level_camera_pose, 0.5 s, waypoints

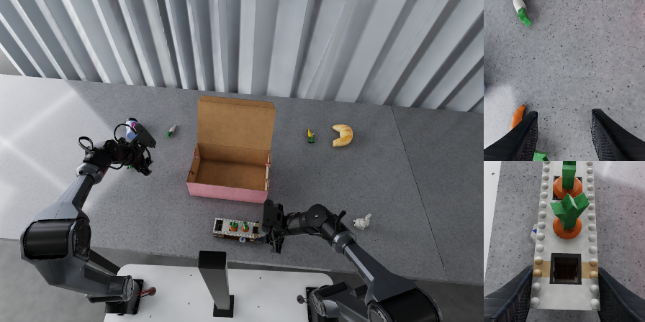R 77 788 273, -64 76 10, 13 -2 99, 46. L -309 751 517, 12 83 55, 66 35 -67, 43. Camera 834, 2 83 56, 100 -3 0
R519697318436576510513498599046 L423688379512583555566535433043

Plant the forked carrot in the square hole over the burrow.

R517694318433574509512498599000 L403692387510578561596509473044
